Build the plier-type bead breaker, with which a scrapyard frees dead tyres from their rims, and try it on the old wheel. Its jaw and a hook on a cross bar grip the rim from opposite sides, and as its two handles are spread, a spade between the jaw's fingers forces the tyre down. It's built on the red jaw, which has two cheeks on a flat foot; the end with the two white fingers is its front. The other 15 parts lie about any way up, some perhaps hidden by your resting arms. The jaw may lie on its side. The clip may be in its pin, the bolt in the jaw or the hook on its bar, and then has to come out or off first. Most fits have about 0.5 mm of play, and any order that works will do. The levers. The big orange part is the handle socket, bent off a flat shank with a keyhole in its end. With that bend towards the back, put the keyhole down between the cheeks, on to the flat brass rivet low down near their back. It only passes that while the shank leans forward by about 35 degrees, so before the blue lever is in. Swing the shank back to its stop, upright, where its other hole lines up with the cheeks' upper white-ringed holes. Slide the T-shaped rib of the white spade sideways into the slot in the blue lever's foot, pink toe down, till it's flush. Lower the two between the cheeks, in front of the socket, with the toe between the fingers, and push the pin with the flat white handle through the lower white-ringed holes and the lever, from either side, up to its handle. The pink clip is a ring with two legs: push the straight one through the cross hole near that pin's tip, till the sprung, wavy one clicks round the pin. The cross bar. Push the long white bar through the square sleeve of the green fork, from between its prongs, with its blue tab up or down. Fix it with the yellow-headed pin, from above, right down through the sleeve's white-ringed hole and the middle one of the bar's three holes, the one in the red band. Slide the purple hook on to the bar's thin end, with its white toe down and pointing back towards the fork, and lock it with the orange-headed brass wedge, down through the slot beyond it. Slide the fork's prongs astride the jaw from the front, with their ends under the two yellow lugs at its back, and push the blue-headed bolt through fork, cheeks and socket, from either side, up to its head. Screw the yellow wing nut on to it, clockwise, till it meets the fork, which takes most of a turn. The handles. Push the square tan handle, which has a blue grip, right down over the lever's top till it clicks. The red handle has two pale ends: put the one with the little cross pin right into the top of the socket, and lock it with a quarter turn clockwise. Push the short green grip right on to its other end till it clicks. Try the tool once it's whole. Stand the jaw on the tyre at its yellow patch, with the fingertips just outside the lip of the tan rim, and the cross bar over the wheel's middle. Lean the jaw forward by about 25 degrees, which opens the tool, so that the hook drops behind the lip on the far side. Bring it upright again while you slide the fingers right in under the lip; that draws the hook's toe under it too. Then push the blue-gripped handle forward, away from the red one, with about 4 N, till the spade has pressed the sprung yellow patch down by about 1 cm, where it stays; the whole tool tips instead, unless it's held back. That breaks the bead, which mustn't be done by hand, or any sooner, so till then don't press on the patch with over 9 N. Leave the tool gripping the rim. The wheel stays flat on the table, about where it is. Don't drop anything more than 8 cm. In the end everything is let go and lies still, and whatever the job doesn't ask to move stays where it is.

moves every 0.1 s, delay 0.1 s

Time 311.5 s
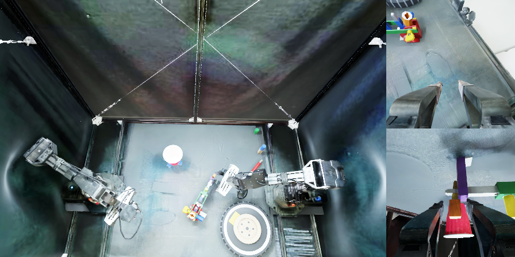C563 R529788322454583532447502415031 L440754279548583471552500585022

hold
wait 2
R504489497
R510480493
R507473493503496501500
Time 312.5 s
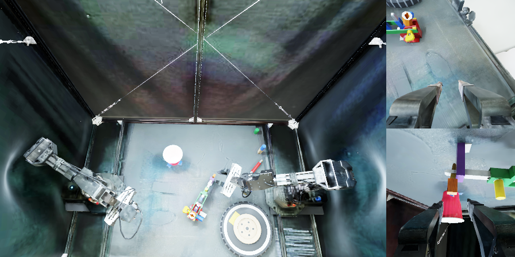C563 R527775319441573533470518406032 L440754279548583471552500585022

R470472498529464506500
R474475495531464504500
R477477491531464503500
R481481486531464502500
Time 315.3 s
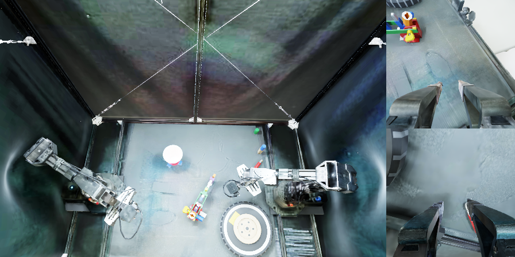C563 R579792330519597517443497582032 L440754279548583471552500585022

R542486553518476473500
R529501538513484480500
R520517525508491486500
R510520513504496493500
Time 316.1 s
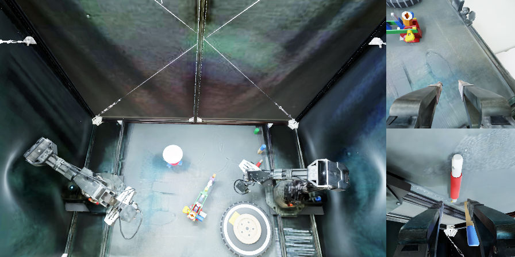C563 R587796342535586537426500568032 L440754279548583471552500585022

R503502501
R503501501
R503502501
R502501501
hold
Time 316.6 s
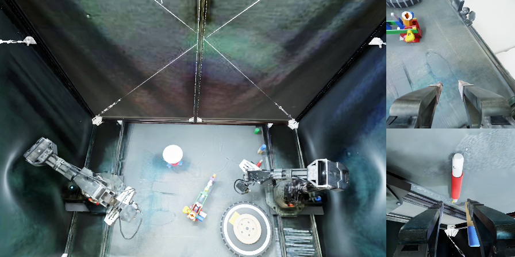C563 R588796342535586537427501568032 L440754279548583471552500585022

hold
hold
hold
R500509503
R502518508501500501500
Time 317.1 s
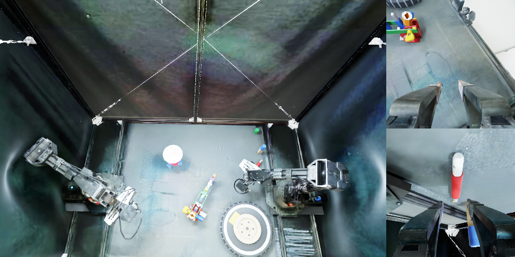C563 R588798343536586537427501569032 L440754279548583471552500585022

R503521509
R504521507
R504519506
R504518505
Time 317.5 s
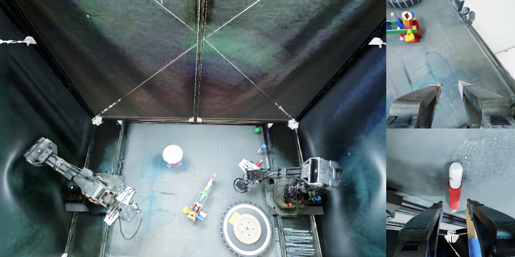C563 R589804345535586537427500569032 L440754279548583471552500585022

R503511503
R502505501
hold
hold
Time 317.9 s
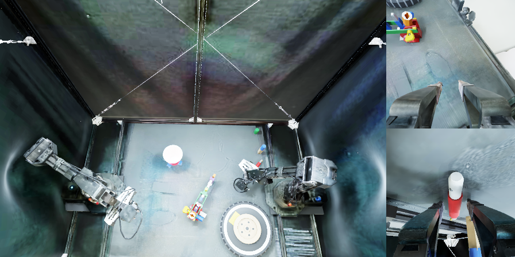C563 R590807346535586537427500569032 L440754279548583471552500585022

hold
R501500500500499500469
R500500500500499500469
R500500500500500500482
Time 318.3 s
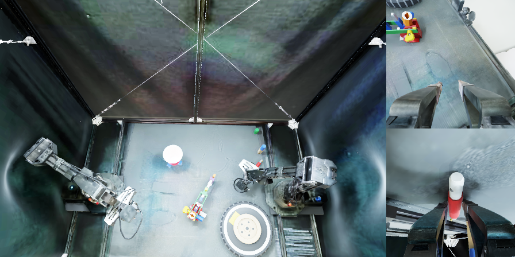C563 R590807346535586537427500568017 L440754279548583471552500585022

R500500500500500500485
R500500500500500500485
R500500500500500500485
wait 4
R489492491499501505490
R478485481497502509490
R463477470494502515490
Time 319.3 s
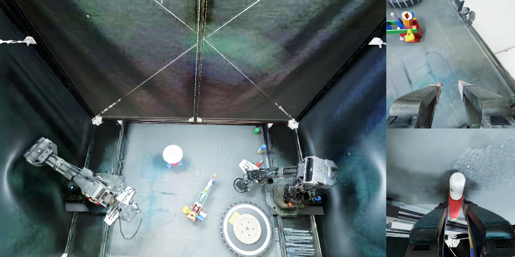C563 R589805344533588535429498570017 L440754279548583471552500585022

R451471464493502519490
R445467459492503522490
R443464456491503524490
R442463454491504524490
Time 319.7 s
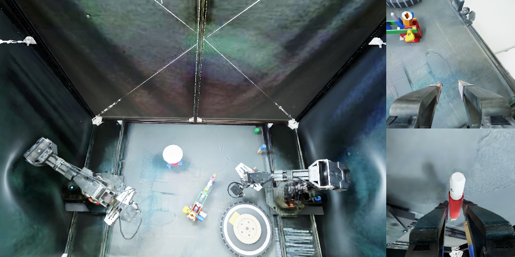C563 R572794329510596525434488574017 L440754279548583471552500585022

R441461453491504524490
R440460452491503525490
R440459451490503525490
R440459451490503525490
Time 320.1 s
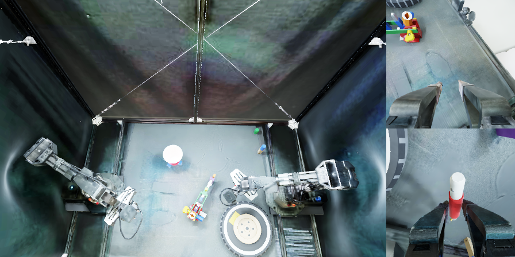C563 R554783314486598515444479580017 L440754279548583471552500585022

R440458451490503526490
R440457450490503526490
R440456450490503526490
R440456450491503525490
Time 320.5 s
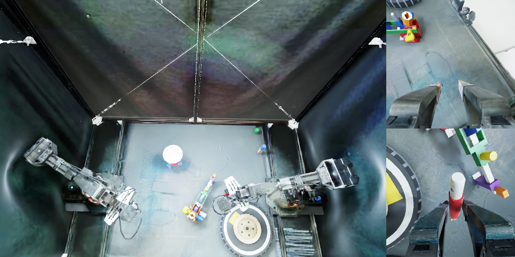C563 R539773301463593508454475585017 L440754279548583471552500585022

R441455450491502526490
R441455450491502526490
R442454450491502526490
R442466456492501522490
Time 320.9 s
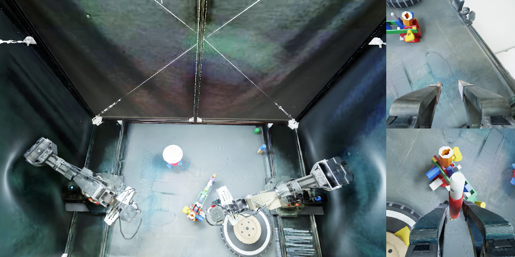C563 R521762286440580502467473591017 L440754279548583471552500585022

R443477461493500519490
R446496473495499513490
R450510482497498508490
R467505488499498505490
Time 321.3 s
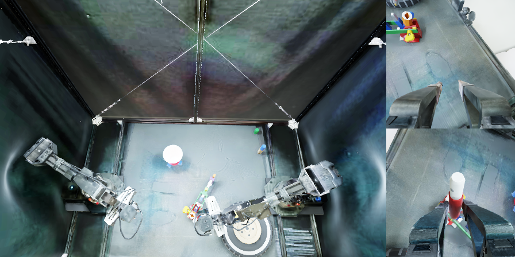C563 R503765277430572499471473592017 L440754279548583471552500585022

R481493494498499505490
R490488497498500504490
R492488497498500504490
R493489497498500503490
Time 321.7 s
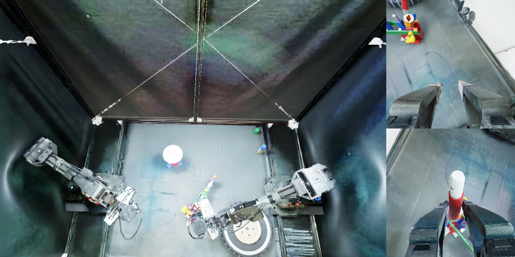C563 R501766276430571499471473592017 L440754279548583471552500585022

R493489497498500503490
R494488498498500503490
R496492498
R498495499
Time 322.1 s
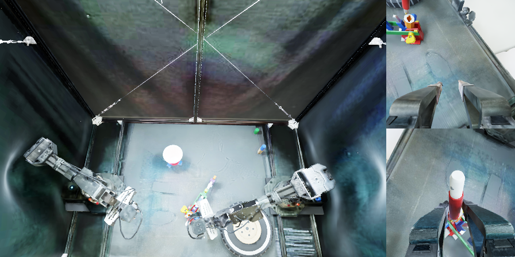C563 R500764276428570498471474592017 L440754279548583471552500585022

R500496500
R500497500
hold
R500498500
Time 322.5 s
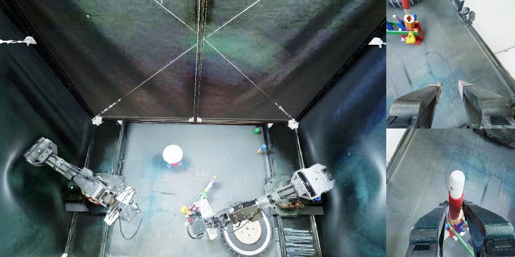C563 R499763276428569498472474592017 L440754279548583471552500585022

R500498501
hold
R496499501500503501490
R492499502499505501490
R491502501499505501490
R491506500500505500490
R495509499
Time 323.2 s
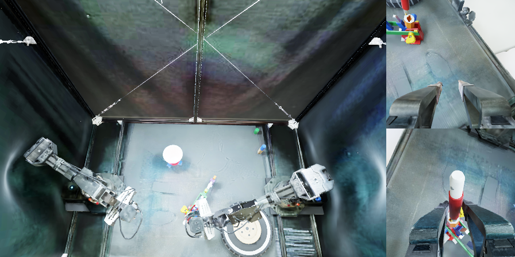C563 R497762277426568501478475594017 L440754279548583471552500585022

R498511499
R500510497
R501508496
R501508496
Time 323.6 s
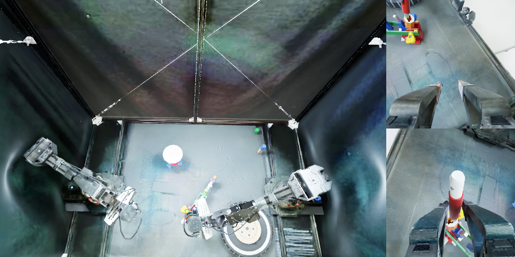C563 R496763277426567502480474594017 L440754279548583471552500585022

R501508497
R502508496
R502507496
R502505497
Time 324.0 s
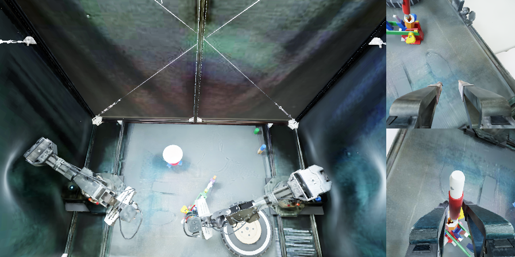C563 R496764277426568503480474594017 L440754279548583471552500585022

R501505498
R502504498
R502502498
R501502499
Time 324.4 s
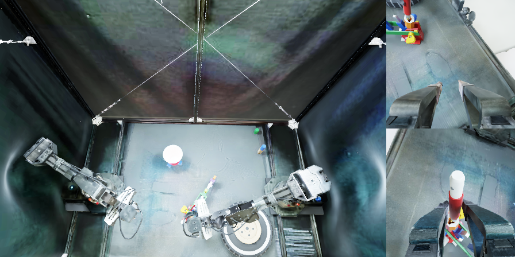C563 R496764277427568502479474594017 L440754279548583471552500585022

R502502499
R501500500
R501501500
hold
